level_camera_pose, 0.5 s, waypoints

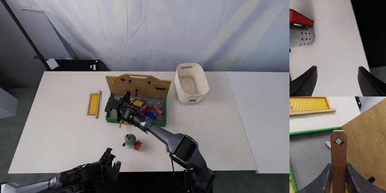R -117 796 392, -30 74 61, 34 -52 79, 20. L -153 871 89, 27 93 26, -28 34 -90, 61. Camera 988, 2 88 48, 100 -2 0
R471699348470574561534448579020 L462718272527593526472534410061

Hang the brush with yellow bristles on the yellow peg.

R463696355477552582578460548000 L462718272527593526472534410062
